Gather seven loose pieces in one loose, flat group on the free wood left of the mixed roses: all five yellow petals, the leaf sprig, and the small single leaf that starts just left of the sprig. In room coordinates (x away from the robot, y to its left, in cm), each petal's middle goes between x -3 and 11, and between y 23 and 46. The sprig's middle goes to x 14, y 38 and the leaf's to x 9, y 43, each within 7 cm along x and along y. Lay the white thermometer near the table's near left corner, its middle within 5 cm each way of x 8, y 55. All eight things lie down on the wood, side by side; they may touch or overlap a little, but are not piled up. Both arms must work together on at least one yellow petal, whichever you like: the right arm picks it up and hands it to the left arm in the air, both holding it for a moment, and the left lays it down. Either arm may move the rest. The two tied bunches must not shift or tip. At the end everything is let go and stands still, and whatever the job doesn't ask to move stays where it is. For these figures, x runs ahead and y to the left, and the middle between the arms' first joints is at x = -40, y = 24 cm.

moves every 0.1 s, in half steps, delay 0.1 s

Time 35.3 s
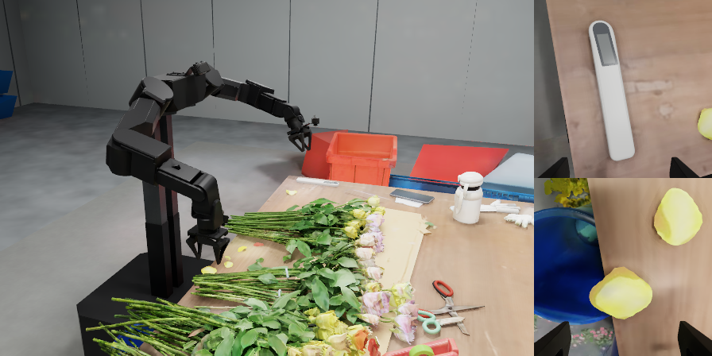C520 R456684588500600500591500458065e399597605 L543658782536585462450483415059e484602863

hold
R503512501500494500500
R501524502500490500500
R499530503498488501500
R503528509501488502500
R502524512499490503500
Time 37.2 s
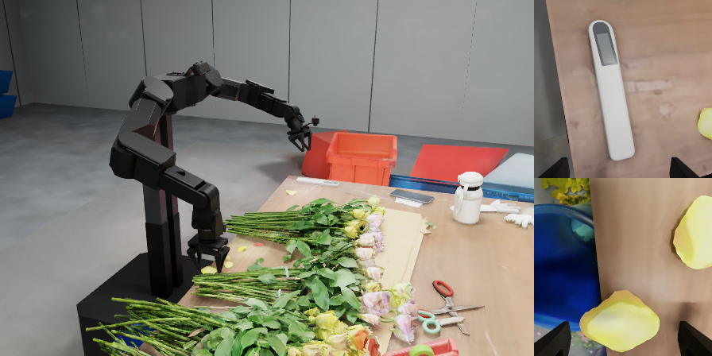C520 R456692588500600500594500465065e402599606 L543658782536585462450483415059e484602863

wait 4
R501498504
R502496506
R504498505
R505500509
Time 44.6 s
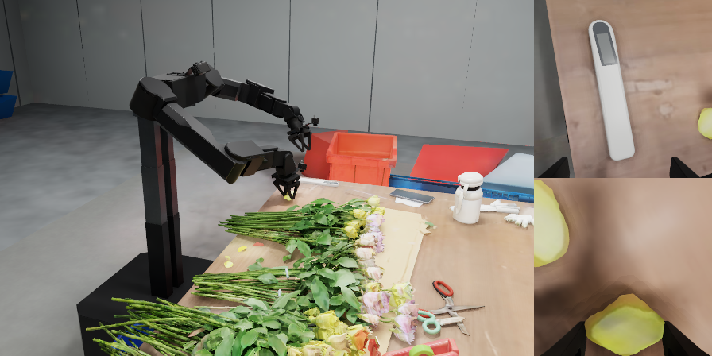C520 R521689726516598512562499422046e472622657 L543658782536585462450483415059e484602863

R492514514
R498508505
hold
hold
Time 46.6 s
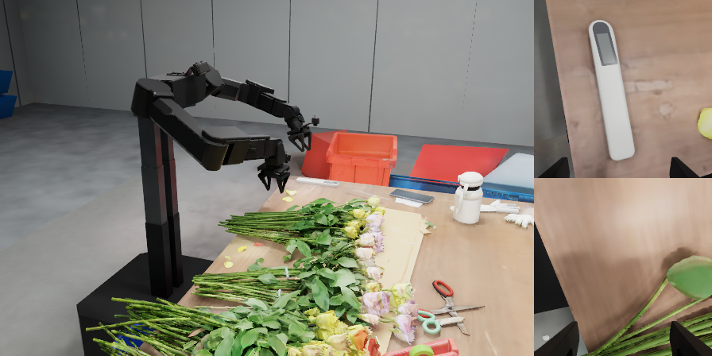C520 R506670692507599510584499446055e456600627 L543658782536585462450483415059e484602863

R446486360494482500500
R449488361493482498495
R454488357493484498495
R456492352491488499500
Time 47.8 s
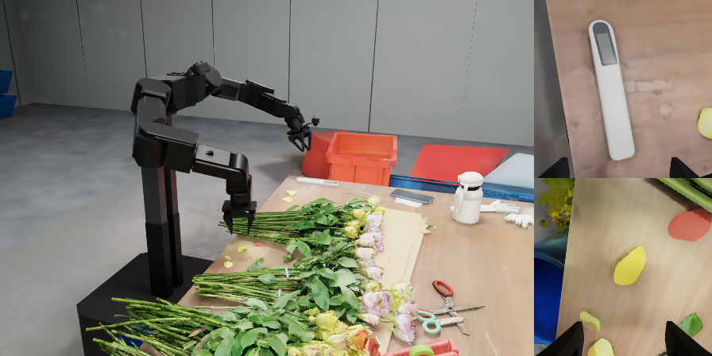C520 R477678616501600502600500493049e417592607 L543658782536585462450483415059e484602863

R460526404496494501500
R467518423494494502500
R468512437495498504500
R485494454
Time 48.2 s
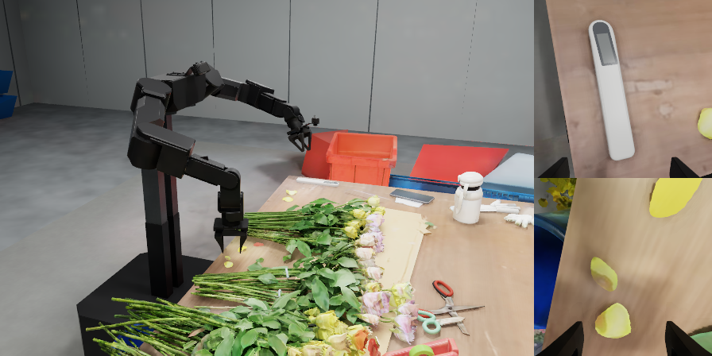C520 R472684603499600503600501500049e415592607 L543658782536585462450483415059e484602863

R489488470495504498500
R493488481
R492488484
R492488484
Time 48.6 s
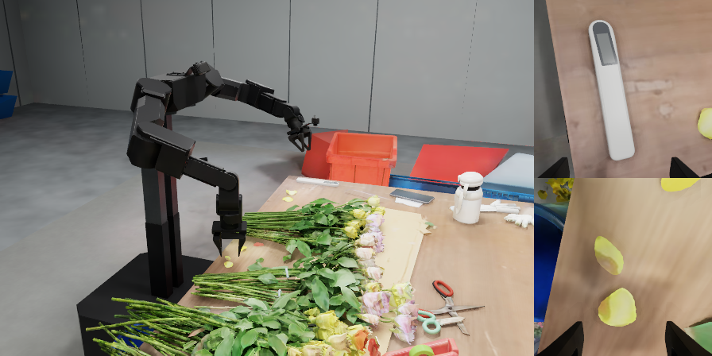C520 R471685600499600501600501501049e415591606 L543658782536585462450483415059e484602863

R493488486
R498488488
R503492497
R504496500
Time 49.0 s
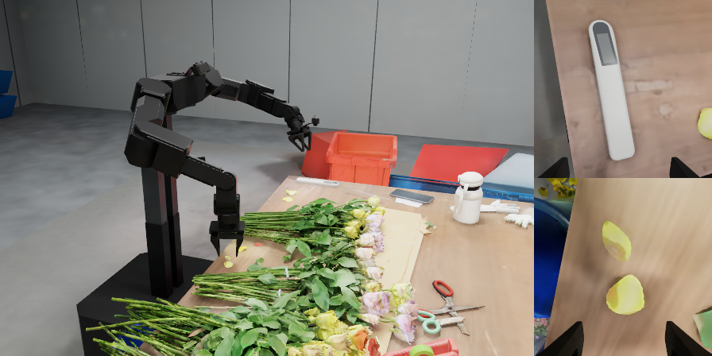C520 R470684597500600500600500500049e414591606 L543658782536585462450483415059e484602863

hold
hold
R499514503500494500500
R499524503500490500500
R492532503501488504500
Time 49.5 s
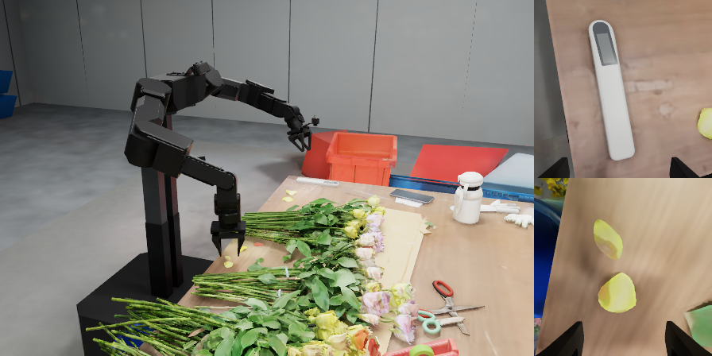C520 R471684597502600500600498501049e414591606 L543658782536585462450483415059e484602863

R494532507501490504500
R491530505500492504500
R495528504500494504500
R496530506
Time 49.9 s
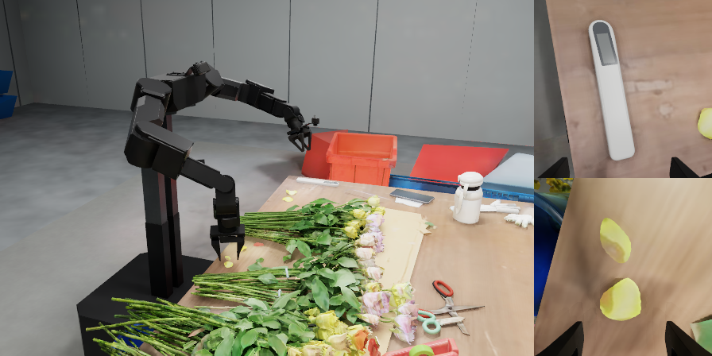C520 R470687597502600500600498507049e414591606 L543658782536585462450483415059e484602863

R498530507
R499528509
R499526509
R500520506
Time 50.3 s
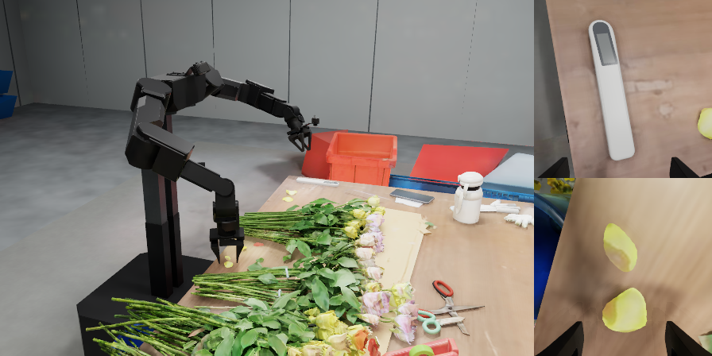C520 R470689597502600501600498507049e415592606 L543658782536585462450483415059e484602863

R500518506
R500516506
R501516508
R501516508
R501516508
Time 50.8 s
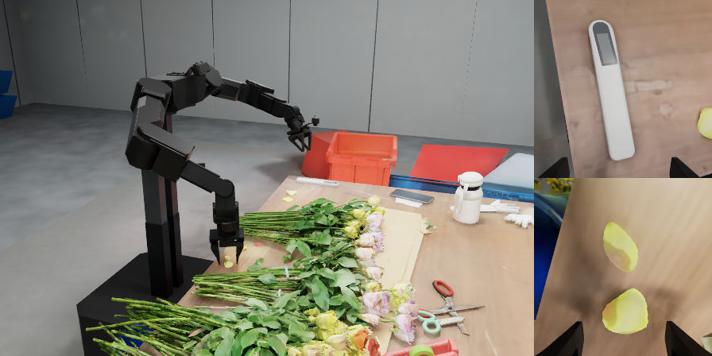C520 R470690597501600501600498507049e415593607 L543658782536585462450483415059e484602863

R500512506
R498504501
hold
hold
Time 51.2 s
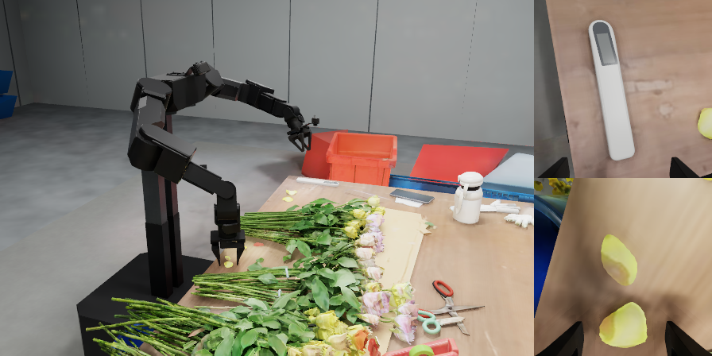C520 R470692598500600501600500508049e417594607 L543658782536585462450483415059e484602863

R500506500500500500495
R500510500500500500495
R500508500500500500495
R501506502500500500495
R501504502500500500495
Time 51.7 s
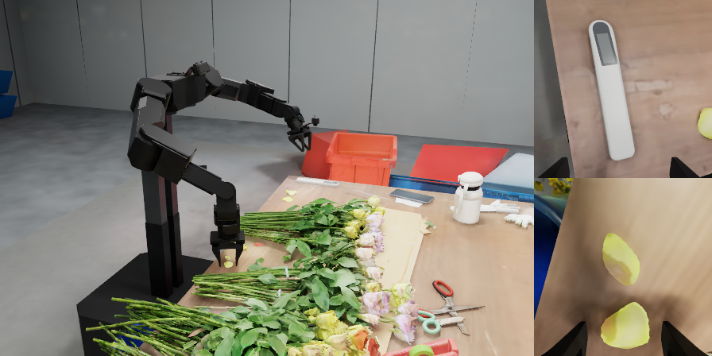C520 R470692598500600501600500508045e417594607 L543658782536585462450483415059e484602863

R501504502500500500495
R501504504500500500495
R501504504500500500495
R501504504500500500495
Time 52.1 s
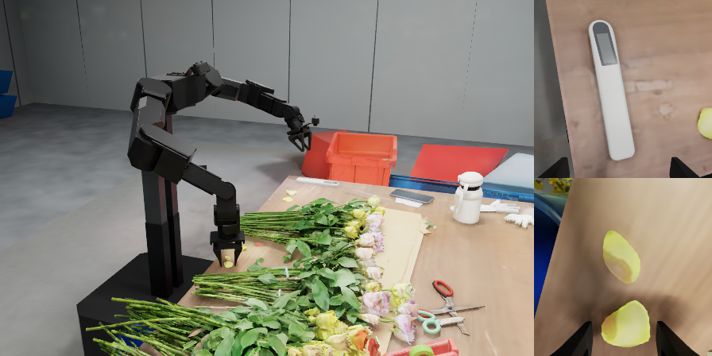C520 R470692597500600500600500508038e417594607 L543658782536585462450483415059e484602863

R500504504500500500495
R500502506502500499495
R500502506503500501495
R500498506503500501495
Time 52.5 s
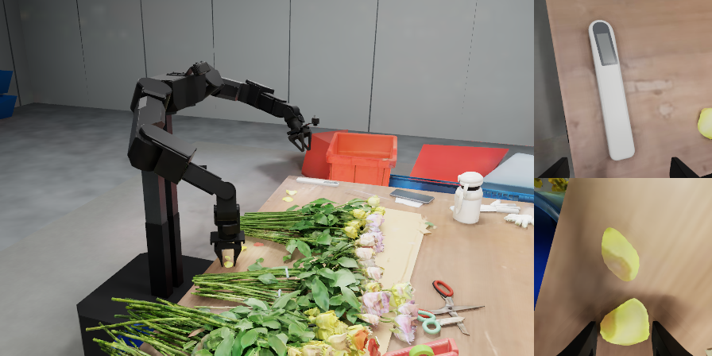C520 R470692597500600500600500508032e417594607 L543658782536585462450483415059e484602863

R500492504500500500495
R501480504500500500495
R502468506502500499495
R506440504501498497495
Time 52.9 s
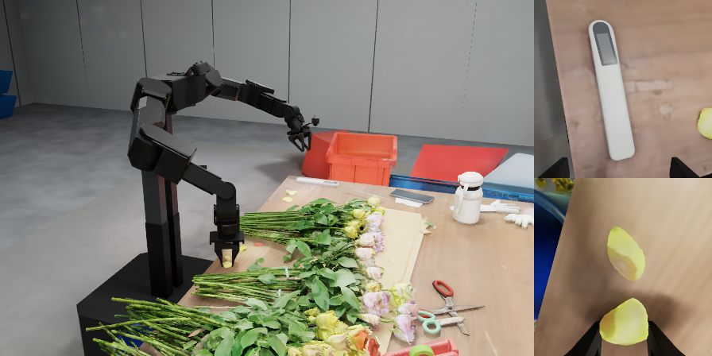C520 R469692597499600499600501507027e417593607 L543658782536585462450483415059e484602863

R510416505502498495495
R506434498500500494508
R497468492
R494490500
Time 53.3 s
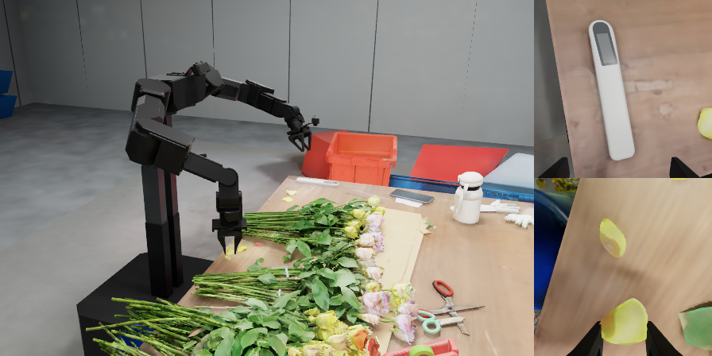C520 R471682598500600500600500508026e415589606 L543658782536585462450483415059e484602863

R494490502
R494490502
R494490502
R496490500
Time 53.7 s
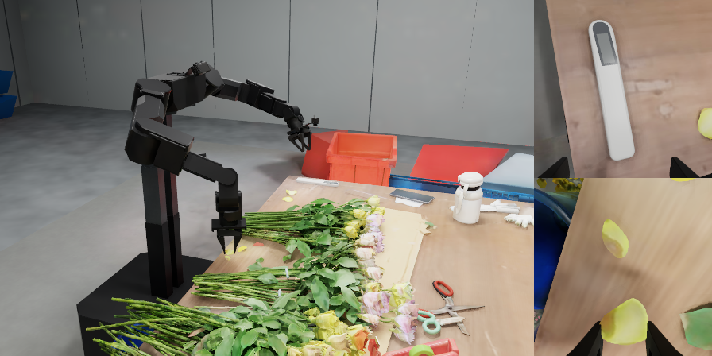C520 R471682598500600500600500509026e414589606 L543658782536585462450483415059e484602863

R497494499
R502494499
R504496499
R504496499
R502496499
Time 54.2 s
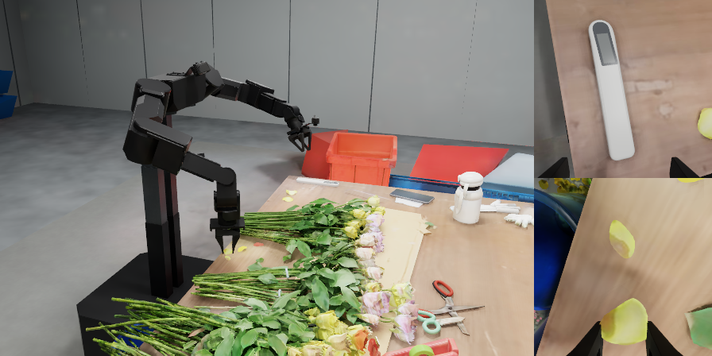C520 R470682598500600500600500508026e413588606 L543658782536585462450483415059e484602863

hold
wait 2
R509490524502506499500
R519482551502512499500
R543466593505516496500
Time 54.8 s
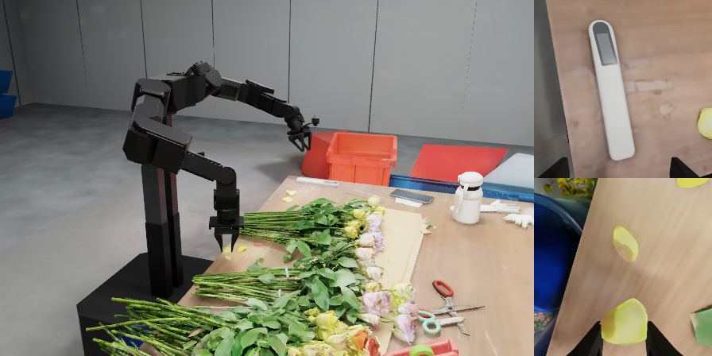C520 R470680600499600500600501503026e413588606 L543658782536585462450483415059e484602863

R550464624508522497500
R562466639509520495500
R567470642506520493500
R558480639506520498500
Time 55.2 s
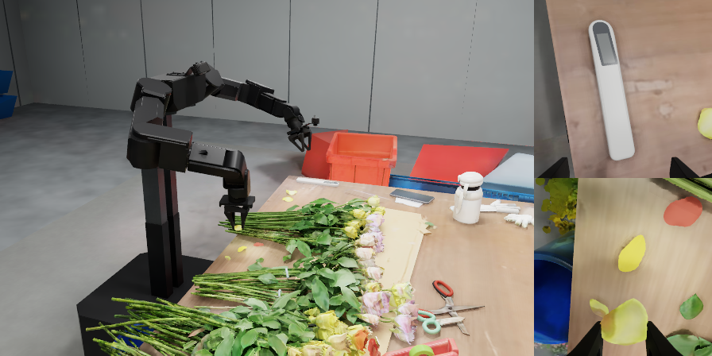C520 R479671621503600504598498481026e414592606 L543658782536585462450483415059e484602863

R549486644504516500500
R552494651504516500500
R551498660508516499500
R553502660508516497500
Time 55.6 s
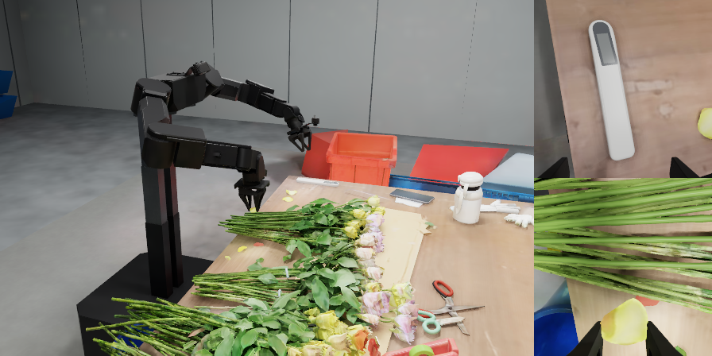C520 R490667646506600506592497460026e425593609 L543658782536585462450483415059e484602863

R548506659508516499500
R543512663509518501500
R543512663509518501500
R543518663510518498500
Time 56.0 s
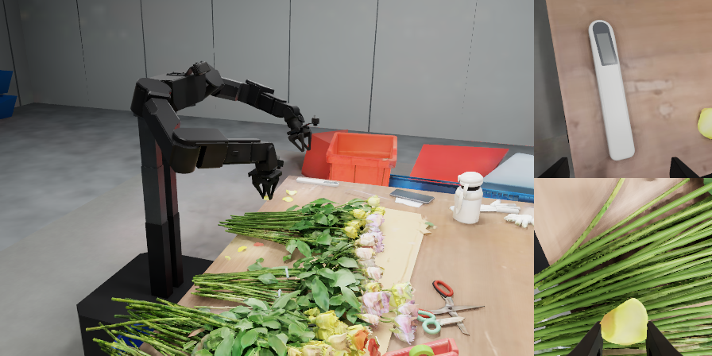C520 R501667672509599506581496442026e441600617 L543658782536585462450483415059e484602863

R547524662511520496500
R542546655510520498500
R541562647508520499500e590558605
R536580610504518500500e569552594
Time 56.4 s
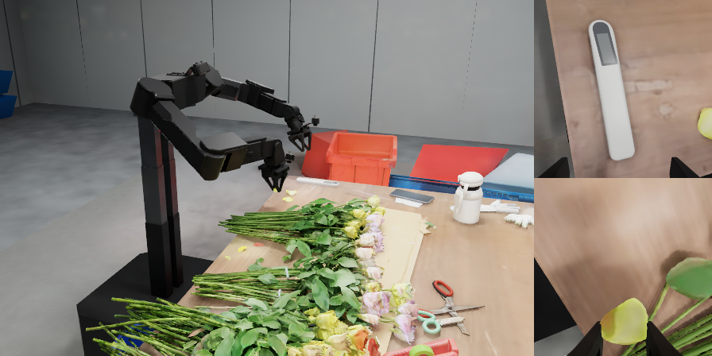C520 R510672701513598511570499428026e458610631 L543658782536585462450483415059e484602863

R525594574499512503500
R512590534499510503500
R500580517498504505500
R502552506
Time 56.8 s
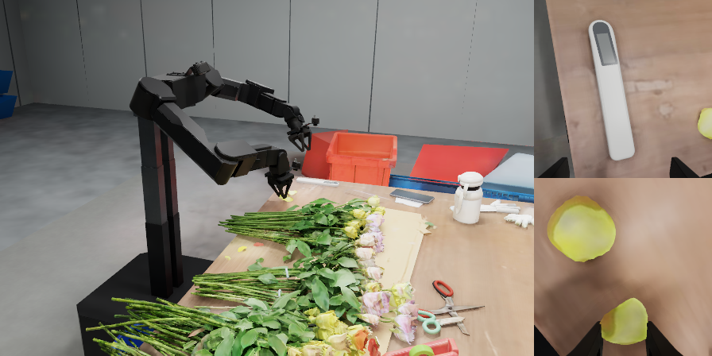C520 R514683713514598513564501423026e466618644 L543658782536585462450483415059e484602863

R505538509
R501526515
R497520514
R497514516
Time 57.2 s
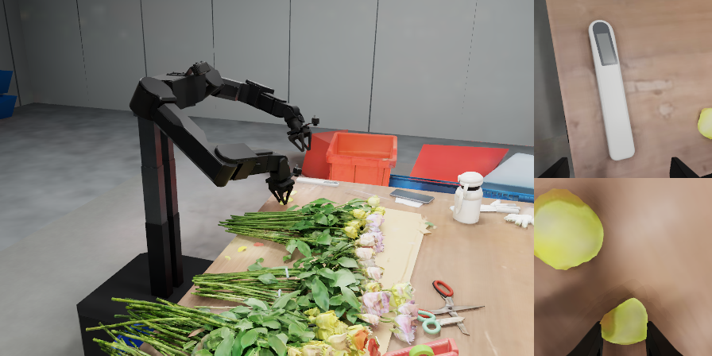C520 R515689712514598512563501422026e465621645 L543658782536585462450483415059e484602863

R499514513
R499514515
R499514513
R496510512
R500506504
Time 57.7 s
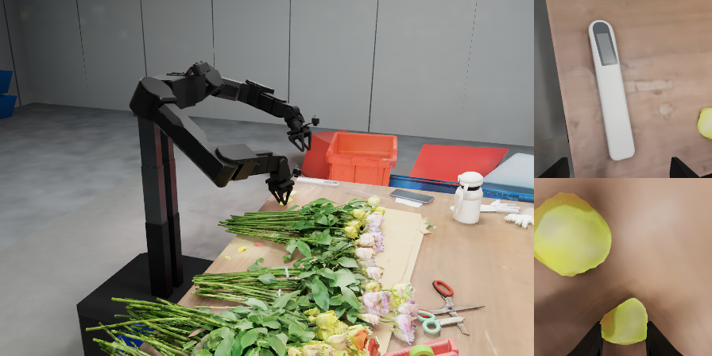C520 R515690714513598512563501423026e466621646 L543658782536585462450483415059e484602863

hold
hold
hold
hold
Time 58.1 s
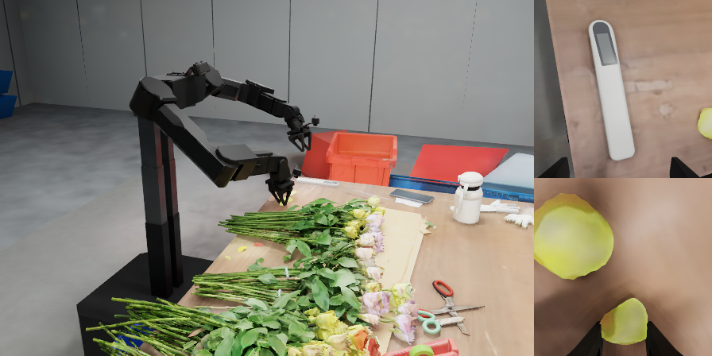C520 R515691714513598511563500423026e466622647 L543658782536585462450483415059e484602863

hold
R498498501500500500514
R500496500500500500514
R498488501500500500509
R500478500
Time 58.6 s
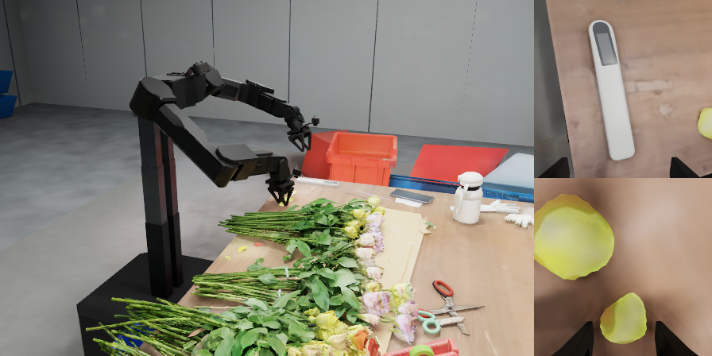C520 R515691714513598511563500422038e466622647 L543658782536585462450483415059e484602863

R501458502500498500500
R501438504502494499500
R495408474501492497500
R486392444500492500500e485416435
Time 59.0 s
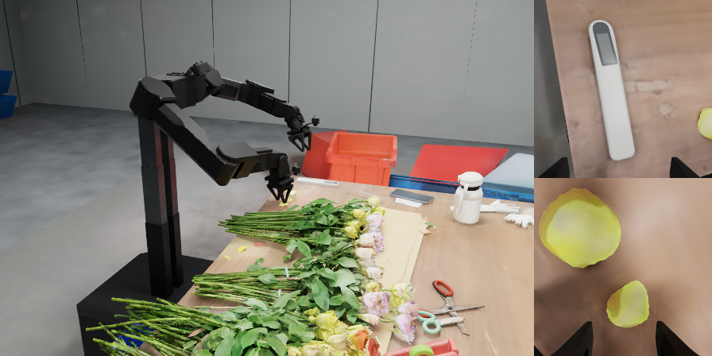C520 R513686714511599509565500424038e466618645 L543658782536585462450483415059e484602863

R473402397498494501500e457408405
R469422364493494498500
R446454360495494504500
R441470362497494503500
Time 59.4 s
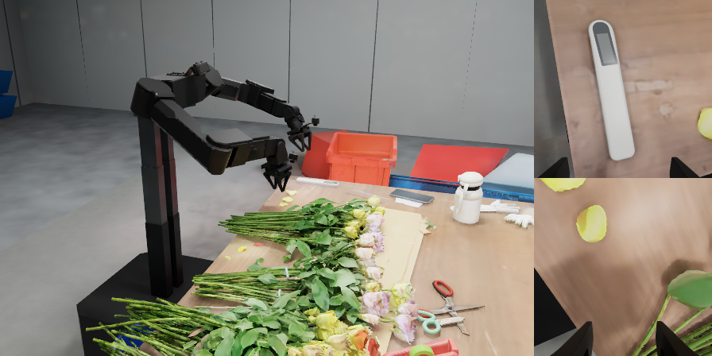C520 R509670697510599509570499429038e459605631 L543658782536585462450483415059e484602863

R445476363497494503500
R446482360497496503500e403442429
R445488363495496504500e403446440
R445488356493498505500
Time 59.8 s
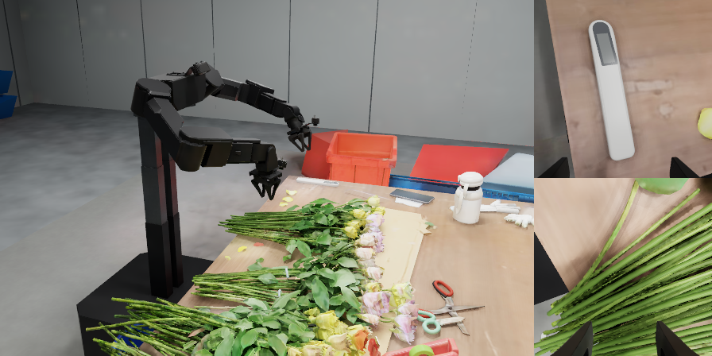C520 R498669672506600507576500434038e441597616 L543658782536585462450483415059e484602863

R451496356494498502500
R455506348492500501500
R455524350492502503500
R455538355492502503500
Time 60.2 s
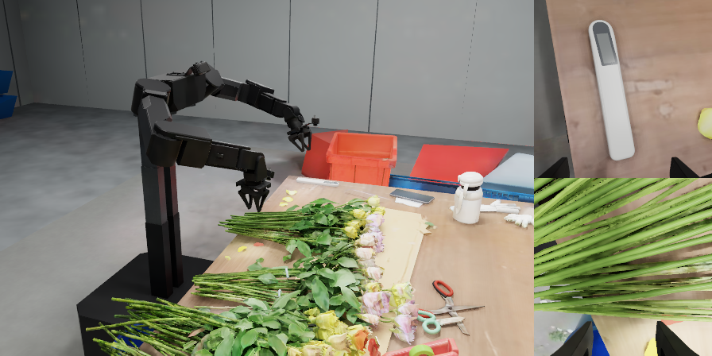C520 R488670648503600505581500441038e426591609 L543658782536585462450483415059e484602863

R463550375492504503500
R462556397496506506500
R467548429496504506500
R476536441495506504500e482518498
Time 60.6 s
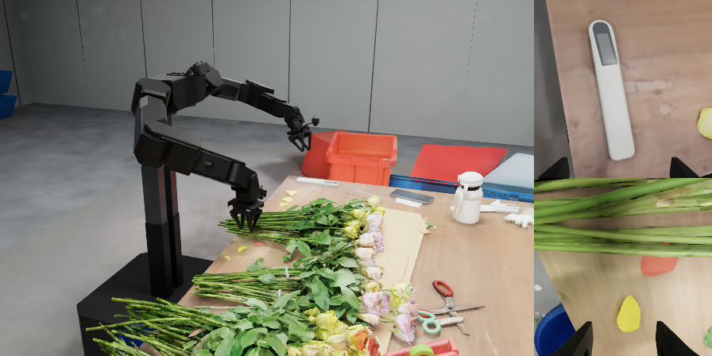C520 R482680629502600502583500444038e420592608 L543658782536585462450483415059e484602863

R485514465e482512496
R492502477499506498500
R503486484
R503484484
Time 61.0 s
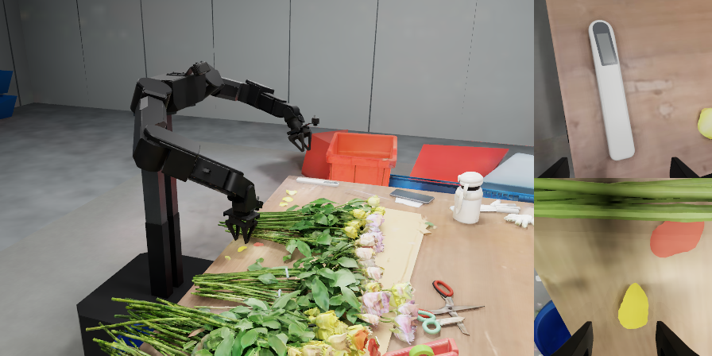C520 R479686625498600500583502444038e420594608 L543658782536585462450483415059e484602863

R501486485
R501486485
R500490489
R502492495
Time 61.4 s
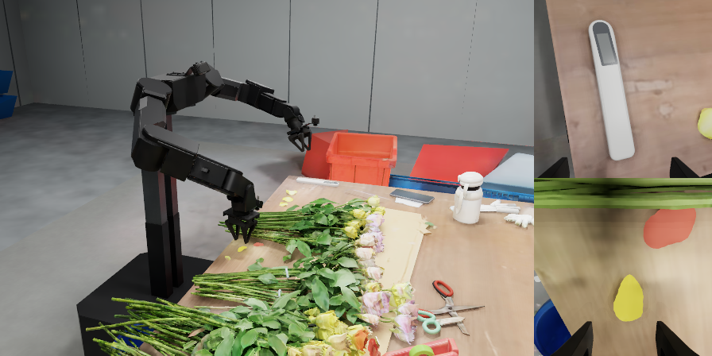C520 R478685623499600500582501443038e419594607 L543658782536585462450483415059e484602863

R504494499
R502494499
hold
hold
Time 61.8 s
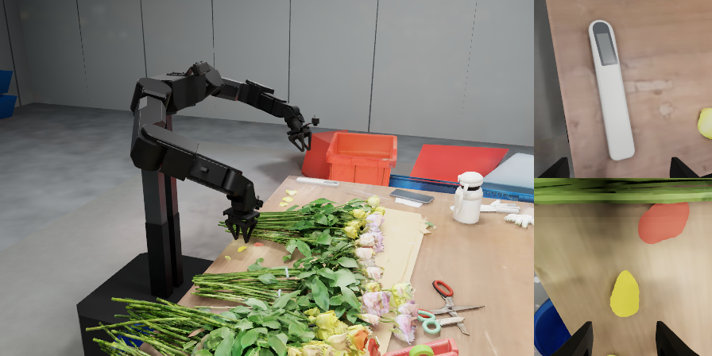C520 R479684622500600500582500442038e418594607 L543658782536585462450483415059e484602863

hold
hold
R501514502
R501526502
R499532503
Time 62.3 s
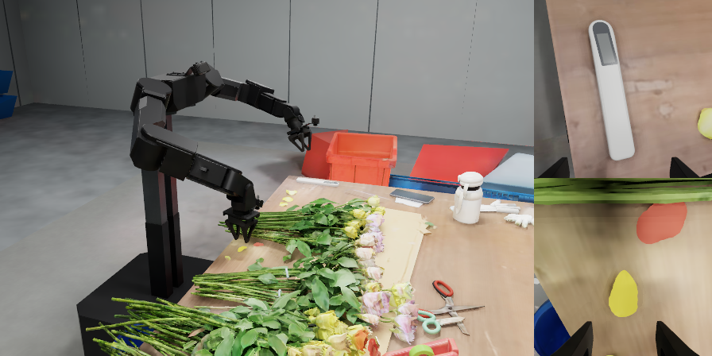C520 R479684622501600500582499442038e418594607 L543658782536585462450483415059e484602863

R495536504
R497532503
R499530509
R502532510
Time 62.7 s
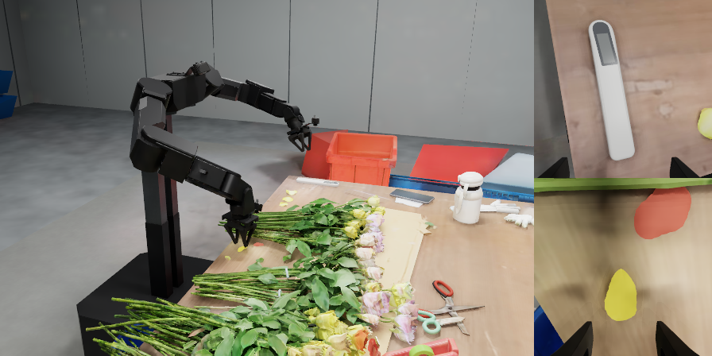C520 R478687621501600500581499442038e418595607 L543658782536585462450483415059e484602863

R500534511
R500530511
R498526511
R498522511
